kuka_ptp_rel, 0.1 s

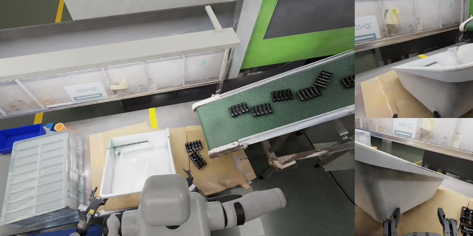R joints 23 62 -104 -121 11 -22 -55, 271 -53 127, 81 58 -9, 59 -79 16, 67. L joints 58 13 -42 -105 -31 -23 -53, 224 405 122, 93 -30 -22, -33 -94 -12, 67. Camera -98 -19 1334, 54 -4 -84, -9 -100 -1

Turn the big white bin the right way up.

R: PTP_REL {A1 0.57, A2 0.08, A3 0.26, A4 0.17, A5 1.95, A6 -0.07, A7 1.32}
R: GRIP(70.4)
L: PTP_REL {A1 -0.45, A2 0.32, A3 0.43, A4 -0.02, A5 0.68, A6 0.89, A7 0.64}
L: GRIP(70.4)
